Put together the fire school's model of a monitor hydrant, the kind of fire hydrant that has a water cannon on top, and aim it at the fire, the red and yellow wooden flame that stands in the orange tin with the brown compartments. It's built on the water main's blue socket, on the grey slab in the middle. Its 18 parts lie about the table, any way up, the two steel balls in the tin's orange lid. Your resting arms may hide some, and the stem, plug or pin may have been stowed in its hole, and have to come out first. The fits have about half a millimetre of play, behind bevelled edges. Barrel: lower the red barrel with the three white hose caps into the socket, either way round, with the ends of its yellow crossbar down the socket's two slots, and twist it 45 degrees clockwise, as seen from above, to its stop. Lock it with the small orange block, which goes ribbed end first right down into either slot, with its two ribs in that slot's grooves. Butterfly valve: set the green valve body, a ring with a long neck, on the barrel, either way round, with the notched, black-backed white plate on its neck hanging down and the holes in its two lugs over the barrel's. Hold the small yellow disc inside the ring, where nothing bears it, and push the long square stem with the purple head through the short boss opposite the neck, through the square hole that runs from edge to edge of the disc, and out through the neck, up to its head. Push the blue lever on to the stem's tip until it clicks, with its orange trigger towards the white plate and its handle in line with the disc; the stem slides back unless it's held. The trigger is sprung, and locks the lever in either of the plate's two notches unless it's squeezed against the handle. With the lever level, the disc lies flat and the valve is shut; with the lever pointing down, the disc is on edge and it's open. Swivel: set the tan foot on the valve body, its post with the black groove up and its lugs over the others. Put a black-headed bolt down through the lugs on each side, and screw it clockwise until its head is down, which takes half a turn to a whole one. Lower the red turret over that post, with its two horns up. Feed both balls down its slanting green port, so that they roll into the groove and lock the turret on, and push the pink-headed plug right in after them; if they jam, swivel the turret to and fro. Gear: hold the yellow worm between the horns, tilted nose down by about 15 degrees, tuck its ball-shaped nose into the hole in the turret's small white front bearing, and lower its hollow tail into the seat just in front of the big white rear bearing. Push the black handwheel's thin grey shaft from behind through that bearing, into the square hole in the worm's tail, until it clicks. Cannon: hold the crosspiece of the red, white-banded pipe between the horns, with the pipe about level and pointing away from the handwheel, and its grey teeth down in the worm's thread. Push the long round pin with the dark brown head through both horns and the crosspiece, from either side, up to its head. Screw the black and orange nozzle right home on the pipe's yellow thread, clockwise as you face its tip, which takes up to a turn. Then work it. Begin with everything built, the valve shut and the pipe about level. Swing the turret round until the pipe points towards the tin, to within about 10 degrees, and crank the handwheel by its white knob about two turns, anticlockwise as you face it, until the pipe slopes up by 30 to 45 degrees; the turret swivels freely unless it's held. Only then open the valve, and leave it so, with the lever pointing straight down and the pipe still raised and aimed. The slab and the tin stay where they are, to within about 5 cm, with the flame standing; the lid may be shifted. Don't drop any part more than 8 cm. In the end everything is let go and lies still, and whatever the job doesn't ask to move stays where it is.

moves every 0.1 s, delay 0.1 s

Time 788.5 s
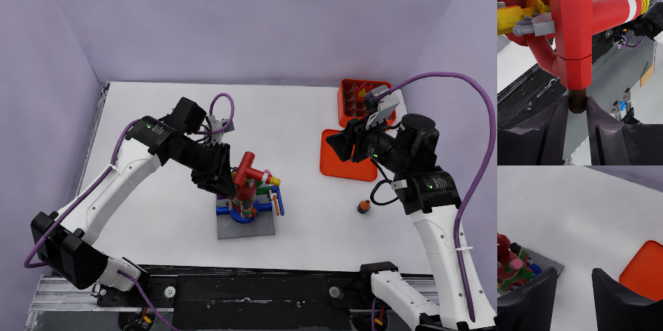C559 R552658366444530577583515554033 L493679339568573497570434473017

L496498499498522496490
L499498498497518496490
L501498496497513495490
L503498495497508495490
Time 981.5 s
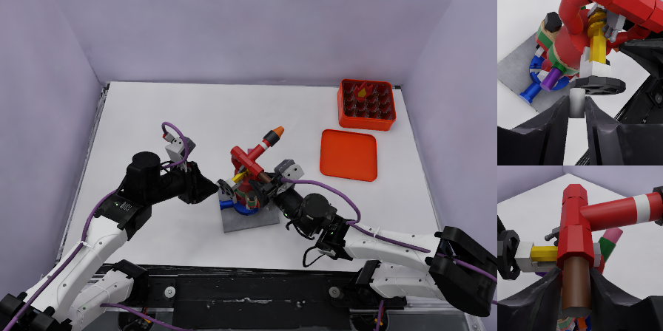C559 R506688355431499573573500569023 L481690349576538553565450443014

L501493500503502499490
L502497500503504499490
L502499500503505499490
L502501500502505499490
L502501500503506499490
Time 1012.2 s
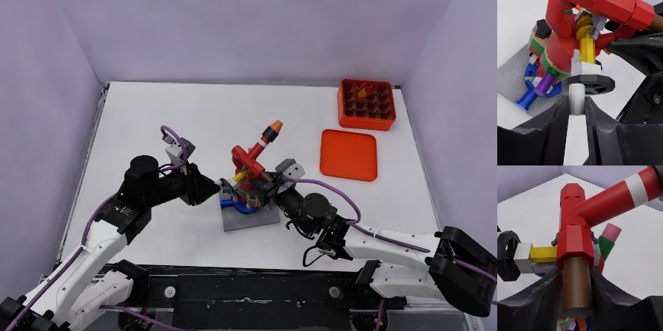C559 R507688355432499574574501568023 L483688349579532553561452437014

L498517499495499503490
L498517499495499503490
L498517499495499503490
L498517499495499503490
L498517499495499503490
L496515501496497502490
L494514503497495501490
L494513504498495500490
L494514503497495501490
L495512503497495501490
L495512502496496501490
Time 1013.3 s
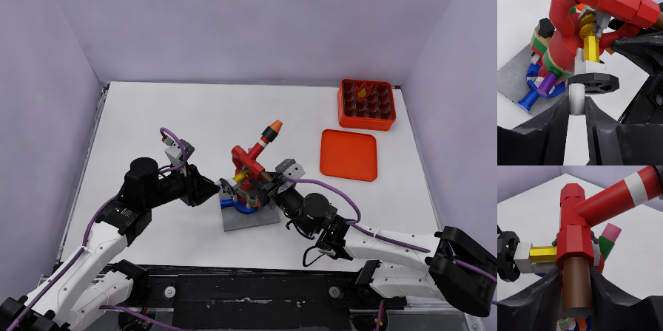C559 R507688355432499574574501568023 L483689349579531554562452437014

L495513502496496501490
L496513502496497501490
L496511502496497501490
L497510501496498501490
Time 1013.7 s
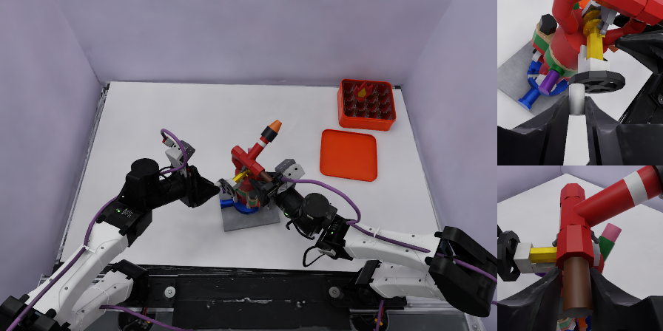C559 R507688355432499573573501568023 L482691349578532554562452438014

L497509501497498500490
L497509501497498500490
L497508501497498500490
L497508501497497501490
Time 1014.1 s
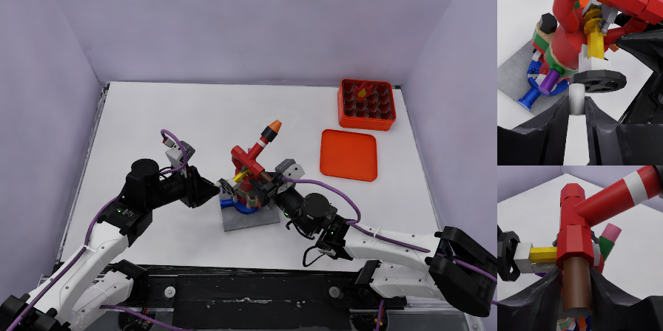C559 R507688355432499573573501568023 L482691349578532553562452438014

L497507501497497501490
L496507501497497501490
L497507501497497501490
L497507501497498501490
L497507501497498501490
L497506501498498501490
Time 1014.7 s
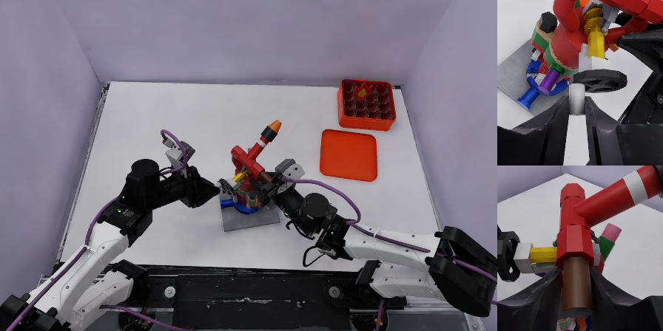C559 R507688355432499573573501568023 L482692349578532553562451438014

L497506501498498501490
L497505501
L497505501
L497504501
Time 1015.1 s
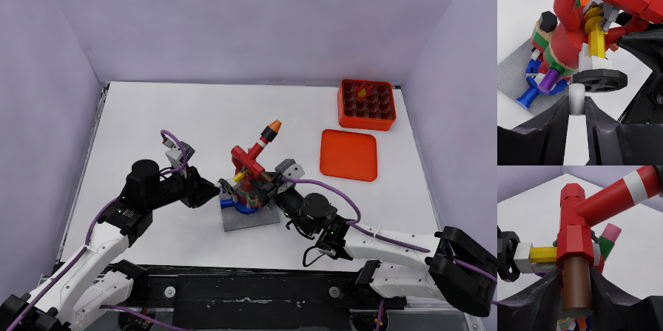C559 R507688355432499573573500568023 L482692349578532553562450439014

L497504501
L497504501
L497504501
L497504501
L497504501
L497504501
L497504500
L497504501
L497504501
L498503500
L498503500
L498503500
L498503501
L498503501
L498503501
L498503500
L499505499500500499490
L501507497502501497490
L501509496501501498490
L502509496
L503509495499502500490
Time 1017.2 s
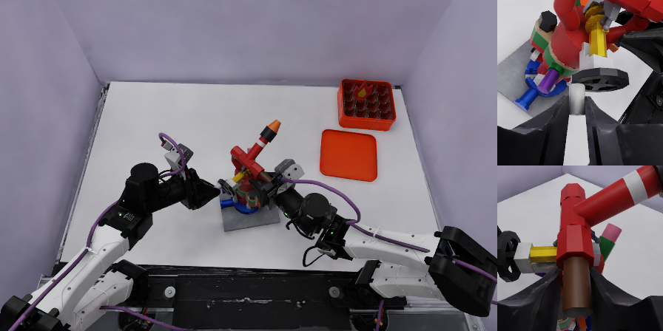C559 R506688355432499573573500568023 L482693349579529554560450438014

L503510494
L504510493498503500490
L506511492498503500490
L507512491498503501490
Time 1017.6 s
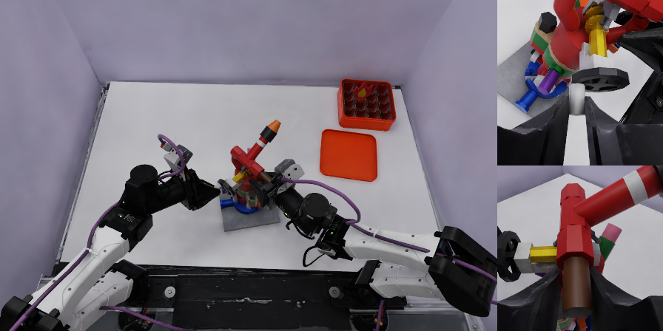C559 R506688355432499573573500568023 L482693349579528554560450438014

L508512489498504501490
L509511489498504501490
L509508489498504500490
L510507489499504500490
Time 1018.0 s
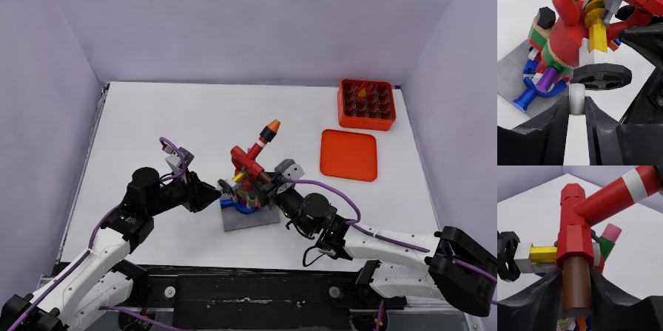C559 R506688355432499573573500569023 L483695348579527554560449438014

L510506489499503500490
L509504490
L509503490
L510502489500504500490
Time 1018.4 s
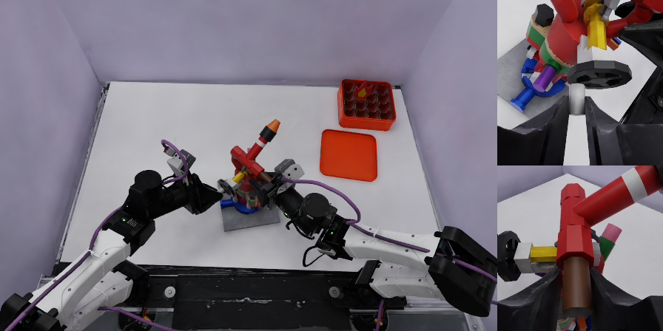C559 R506688355432499573573500568023 L484696347579527555560450438014

L511502488500504500490
L511501488500504500490
L510501489499504500490
L509501490499505499490
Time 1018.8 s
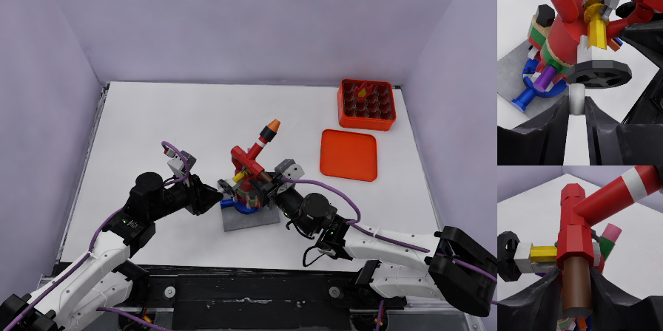C559 R507688355432499573573500568023 L484696347578527557562451439014

L509501490499506499490
L509501490499506499490
L510501489499506499490
L509501490499506499490
L508501490499506499490
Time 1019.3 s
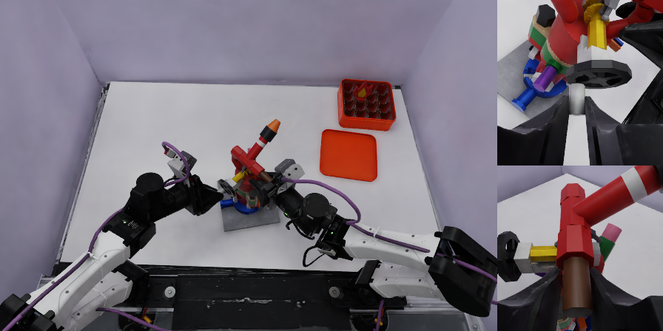C559 R507688355432499573573500568023 L484696347577527557562451439014

L508501490498506499490
L508501490498506499490
L508501490499506499490
L508501490499506499490
L508501490498506499490
L508501490498506499490
L508501490498506499490
L508501490498506499490
L508501490498506499490
L504501495498505500490
L500501499498505500490
R500500500500500500514 L500501499498505500490
R500500500500500500512 L502501497498505500490
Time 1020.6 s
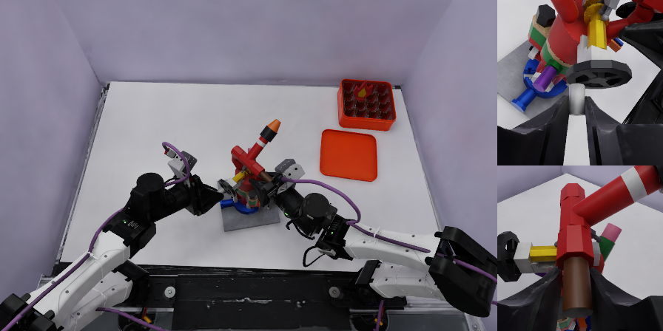C559 R507688355432499573573500568023 L484696347578527557562451439014

R500500500500500500511 L502500497498504501490
R498494500 L503500495498505501490
R496488499501498505500 L503500495498505501490
R496488499501498506500 L503500495498505501490
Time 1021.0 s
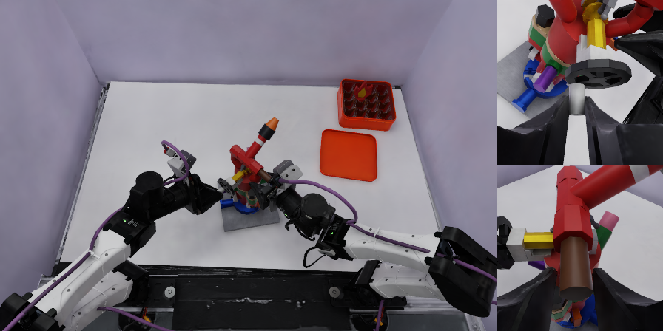C559 R508691355433504574574497567034 L484696348578528557562450439014

R501489494500499504500 L503500495499504501490
R507491489499500503500 L502501496499504500490
R511487485499500504500 L502500496
R512487482499499504500 L502500496
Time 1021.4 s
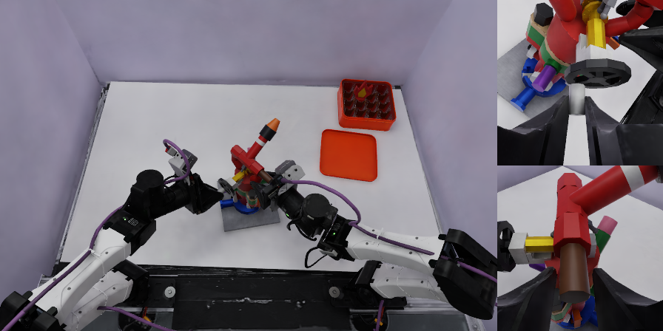C559 R509688355433502574574498567034 L484696347579529555561450438014

R513496481495500501500 L502500497
R515506481491502498500 L502499497
R521516480485505494500 L501499498
R525522480480508491500 L501500498
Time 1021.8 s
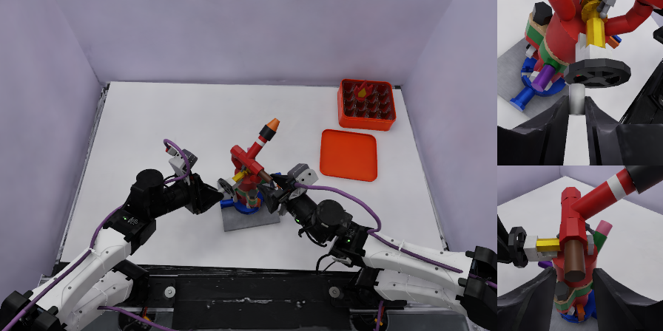C559 R513683350433499574574501567034 L484696347579529554561450438014

R528526484476512489500 L501499498
R528525488475515488500 L501499498
R528527492476517487500
R529531494476519486500
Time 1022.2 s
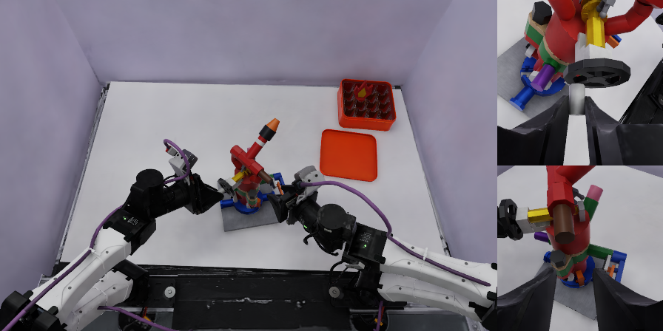C559 R520687344440519578580507559034 L484696347579529554560450438014

R529534498479520486500
R526532501482520487500
R521526501486516489500
R515519503490513492500
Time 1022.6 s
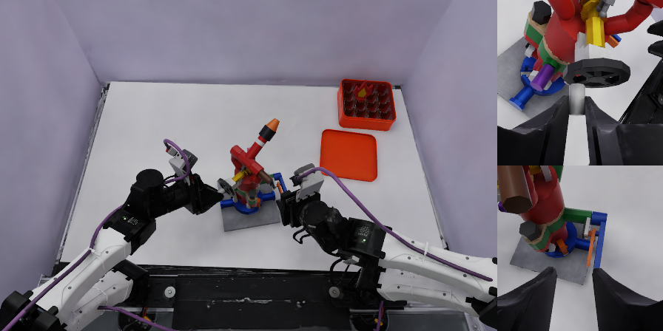C559 R527696344458541581590505544034 L485696347579529554560450438014

R510511505494511496500
R507507508497509497500
R505505508498508498500
R504503509499507499500
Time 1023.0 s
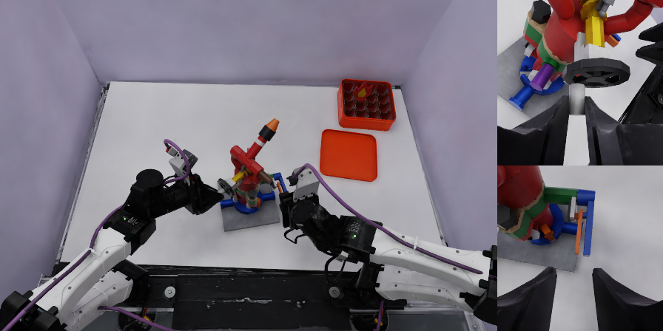C559 R529702344466549580592502538034 L485696347579529553560450438014

R504502509499507499500
R503501509499507499500
R502500508500506499500
R501497507500505500500
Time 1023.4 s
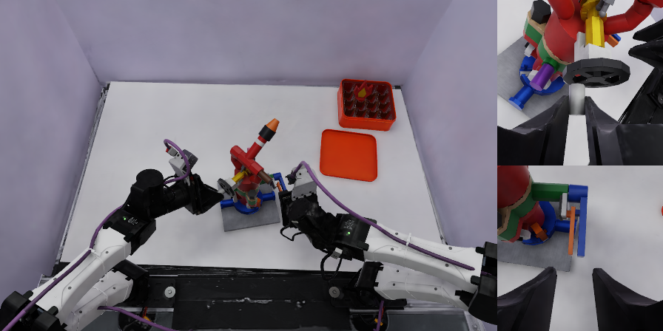C559 R530705345471552580594500534034 L485696347579529553560450438014

R501493505501504501500
R501492505501504502500
R500491505502504502500
R500491505502504502500
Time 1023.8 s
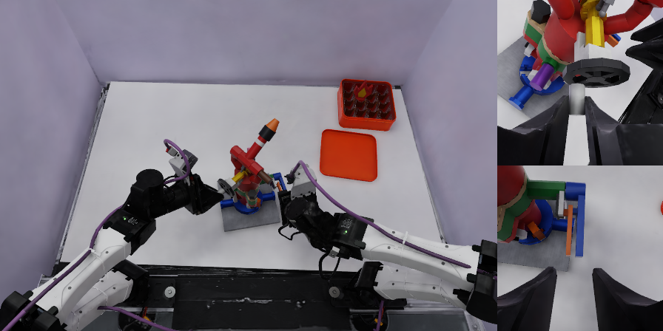C559 R530706346472553580594500533034 L485696347579529553560450438014

R501493504501503501500
R501497502
R502500501
R502502500
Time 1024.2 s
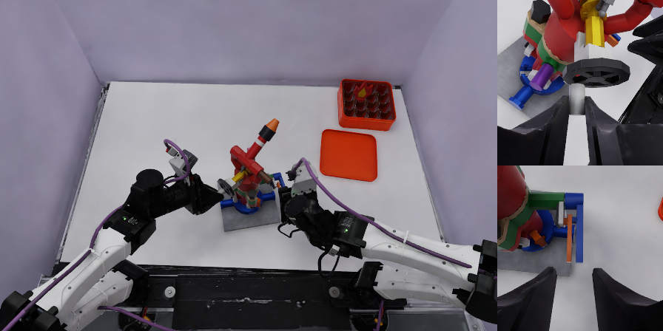C559 R530703347474551582595501530034 L485696347579529553560450438014

R501502499
hold
hold
hold
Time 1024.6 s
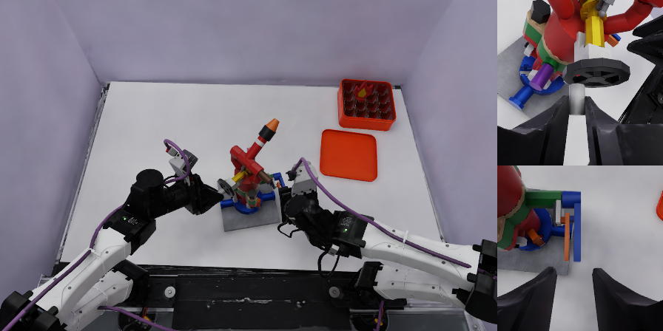C559 R530704347474552582595500530034 L485696347579529553560450438014

hold
R495502505502499502500
R491504509503499504500
R490504510503499504500
R493509509502499503500
R496513507
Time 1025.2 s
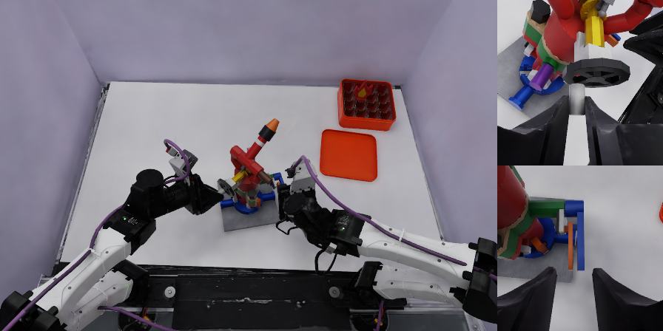C559 R528703349474549583596503528034 L485696347580529553560450438014

R497516506
R497515504500497499500
R497514502499496498500
R498514501499496498500
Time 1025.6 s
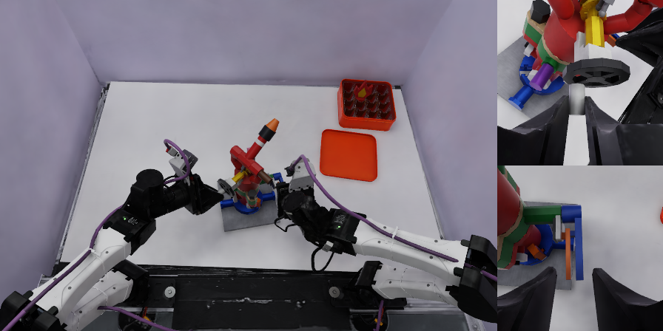C559 R528706351475548584596503527034 L485696347580529553560450438014

R499516501499497498500
R500517501498497498500
R499515500498497498500
R499511499499496499500
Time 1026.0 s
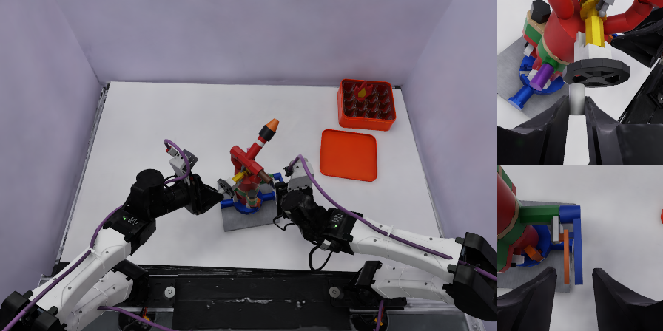C559 R528708353476549584596502527034 L485696347580529553560450438014

R498509497499496499500
R499508497499496499500
R499508497499496499500
R499508497499496499500
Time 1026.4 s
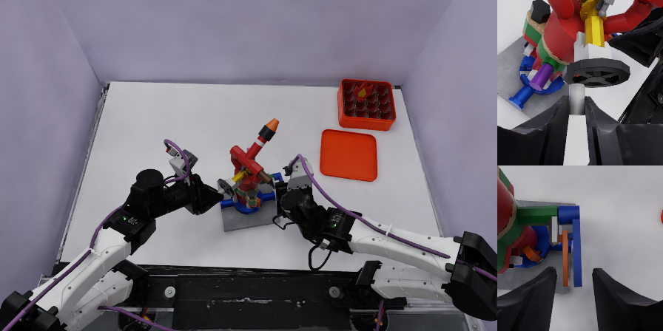C559 R528708353476549584596502526034 L485696347580529553560450438014

R499507497499497499500
R499504498
hold
hold
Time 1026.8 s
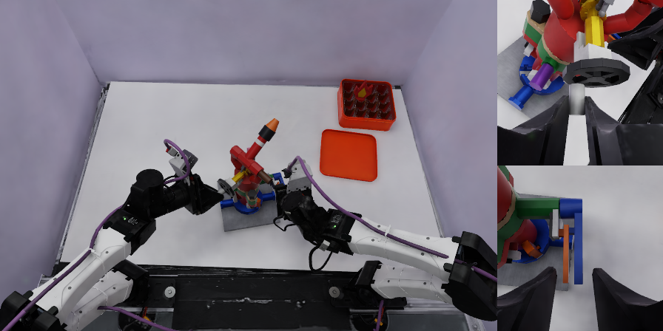C559 R528710352474550582596501529034 L485696347580529553560450438014

R500500500500500500495
R500499500500500500495
R501500500500500500491
R501500500500500500491
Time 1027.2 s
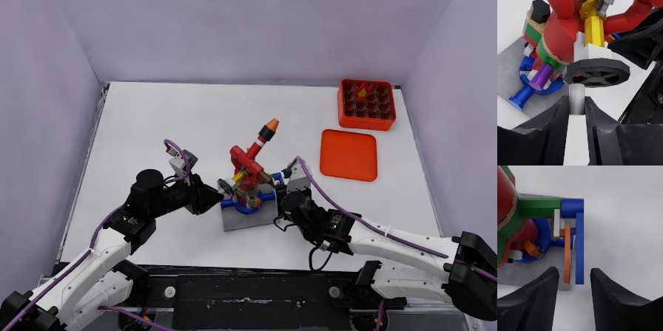C559 R528710352474550582595501530029 L485696347580529553560450438014

R501500500500500500491
R500499500500500500491
R500499500500500501491
R500499500500500500491
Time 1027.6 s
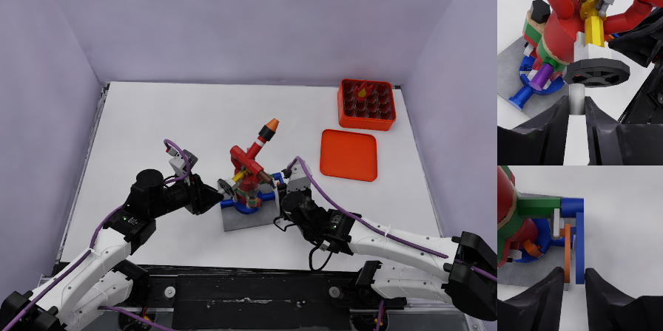C559 R528711352474550582595501530018 L485696347580529553560450438014

R500499500500501500492
R500499499500500500494
R500499500500500500494
R500499500500501500495
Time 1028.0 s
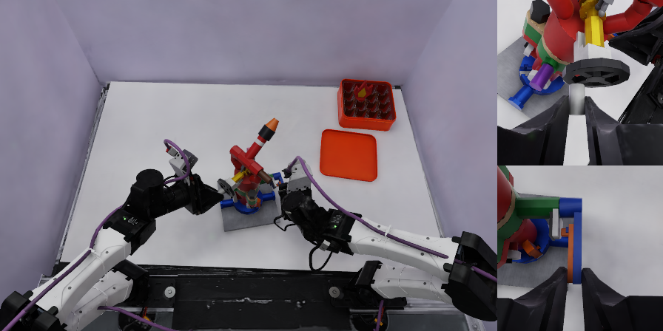C559 R528711352474550582596501529013 L485696347580529553560450438014

R500499500500500500495
R500499499500500500506
hold
hold
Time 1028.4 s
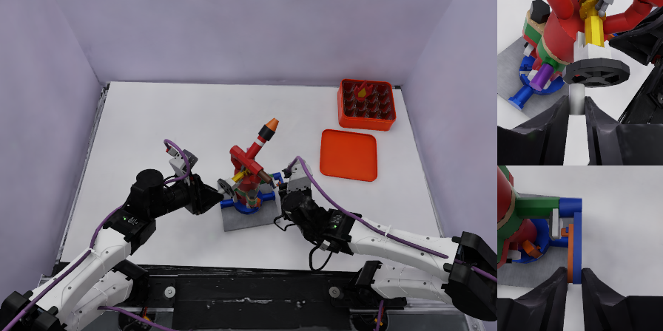C559 R528711352474550582596501529012 L485696347580529553560450438014

hold
R503501498500507500500
R505502495500512500500
R506502495500512500500
R503501496500510499500
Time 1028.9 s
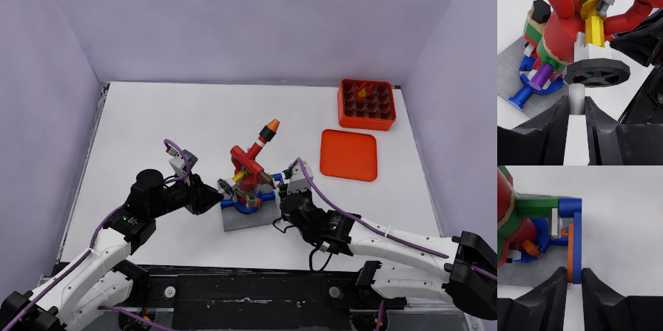C559 R528711351476550583597502526013 L485696347580529553560450438014

R501501497500508499500
R499500496500507498500
R497500496500506498500
R498500497500504498500
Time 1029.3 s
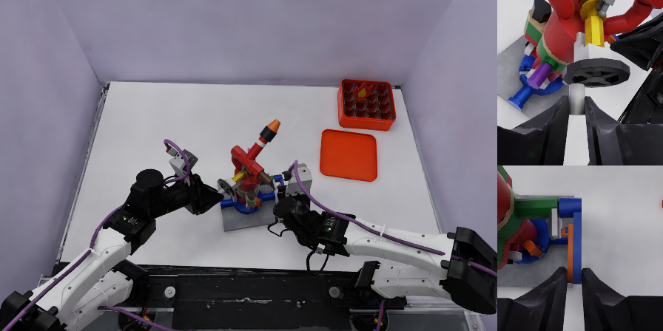C559 R528710350481550584598503521013 L485696347580529553560450438014

R499500498500503499500
hold
hold
hold
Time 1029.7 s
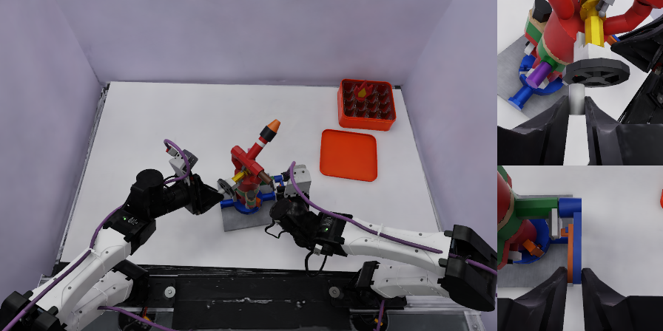C559 R527710350483550585598502519013 L485696347580529553560450438014

hold
hold
hold
hold
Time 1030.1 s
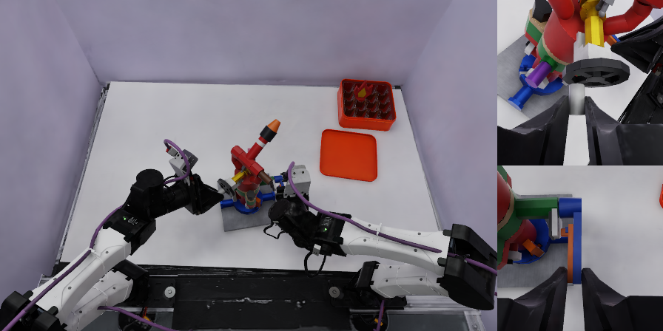C559 R527710349484550585598502517013 L485696347580529553560450438014

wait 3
R500505501504497500500
R500509502509495500500
R500515504510495500500
R500519504510496501500
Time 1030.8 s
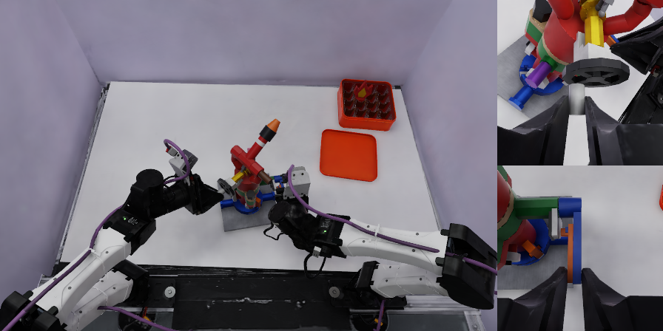C559 R527712350483547587598501518013 L485696347580529553560450438014

R499520506508497501500
R499522507507498500500
R498522509507498500500
R498520511508498501500
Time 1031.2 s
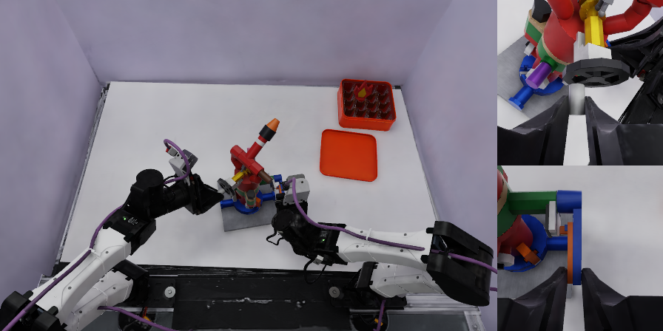C559 R527717351482540590598500520013 L485696347579529553560450438014

R498518513508498501500
R497515514508497502500
R496513515507496502500
R496511516508496502500
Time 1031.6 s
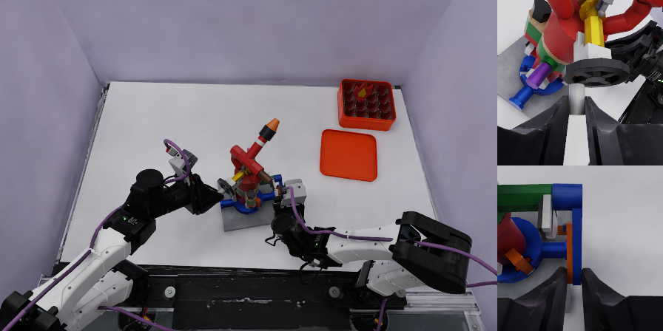C559 R527722354483534593598499519013 L485696347579529553560450438014

R496509517508496502500
R495507518508496502500
R494501517508495502500
R494496515508494503500
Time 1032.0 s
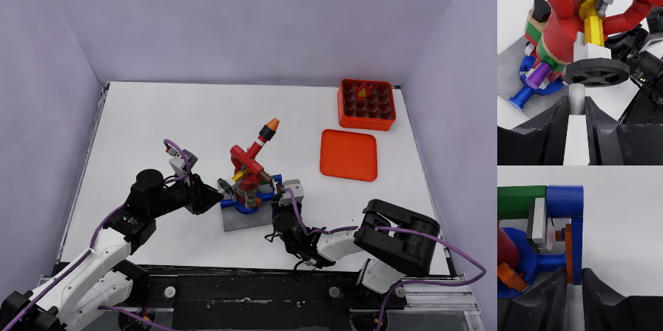C559 R525727360483526595598499517013 L485696347579529553560450438014

R494492513508494503500
R494491511507494503500
R495492509506495502500
R496494509505495502500
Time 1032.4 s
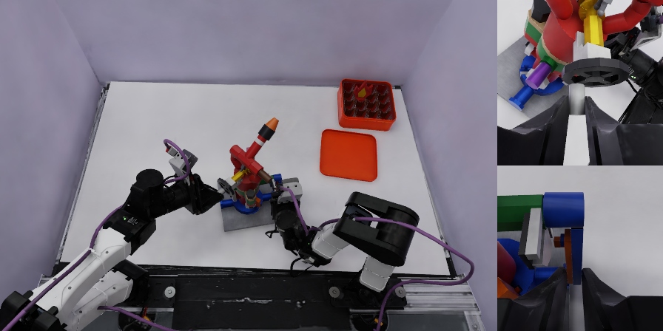C559 R525727364483522596598499518013 L485696347579529553560450438014

R497496509504496501500
R497497509504496501500
R498496506503496501500
R497496505502496501500
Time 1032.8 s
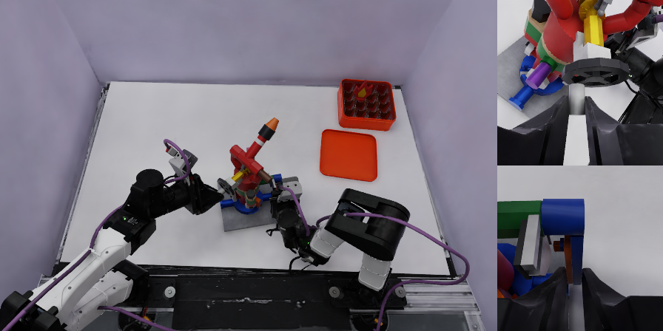C559 R524728365482519596598499519013 L485696347579529553560450438014

R498496503502497500500
R498496503501497500500
R498496503501497500500
R498496503501497501500
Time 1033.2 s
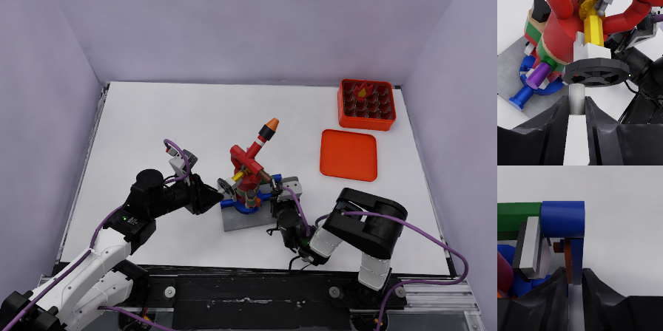C559 R524728366481519596598499519013 L485696347579529553560450438014

R498496502501497501500
R498496501
R498496500
R499496500
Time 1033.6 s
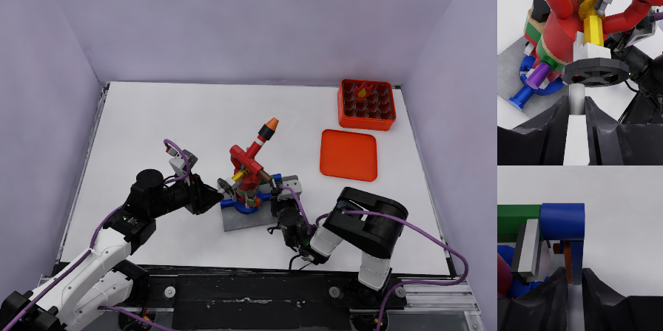C559 R524728366480519596598498521013 L485696347579529553560450438014

R499496500
R499497500
R499497499
R499497499
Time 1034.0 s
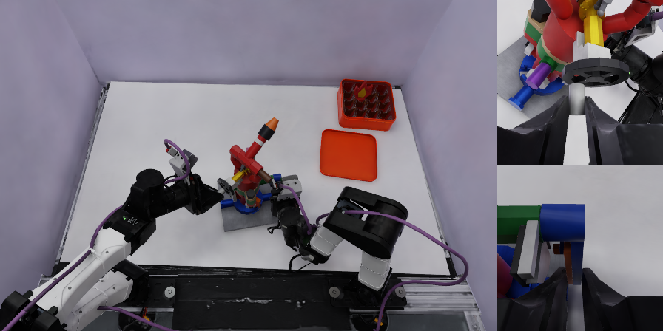C559 R524728367479519596598498521013 L485696347579529553560450438014

R499497499
R500497499
R500497500
R500498500
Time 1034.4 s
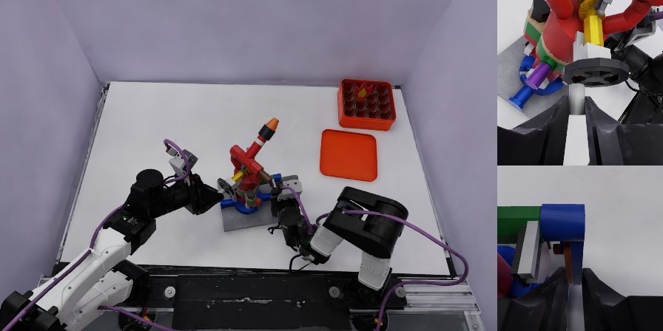C559 R524728367479519596598499522013 L485696347580529553560450438014

R500498500
hold
R500498500
R501498501
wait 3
R499499501
R499499502
R499499502
R498499502
R499499502
R499499502
R499499502
R499498502
R499499502
R499499502
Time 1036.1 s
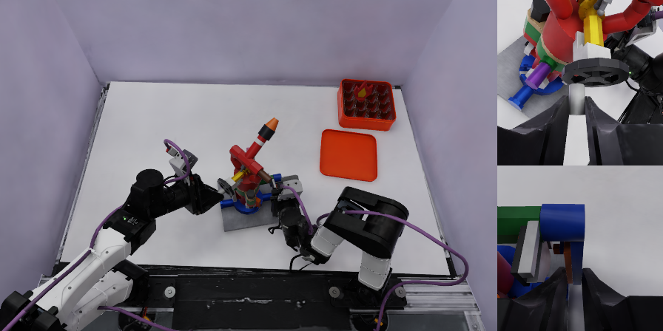C559 R524727367478519596597499522013 L485696347580529553560450438014

R498499501
R498499501
R499499501
R499499501
R499499501
R499499501
hold
R499499501501500500522
R499499501501500500522
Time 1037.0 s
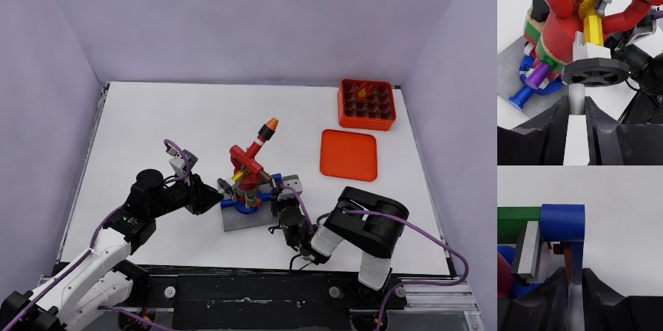C559 R524727367478519596597499522015 L485696347580529553560450438014

R499499500501500500517
R503505498
R503506498
R503506498
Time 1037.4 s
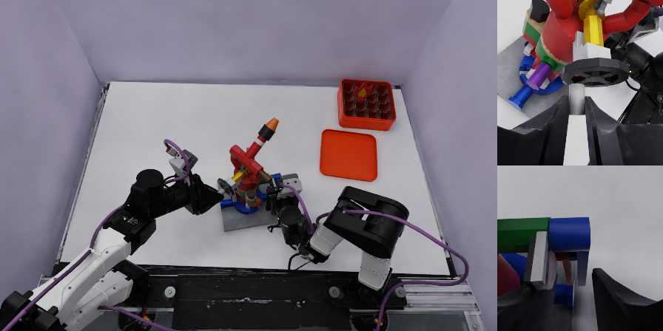C559 R523726367478516596597501523034 L485696347580529553560450438014

R503505498
R503505498
R504505498
R504505498
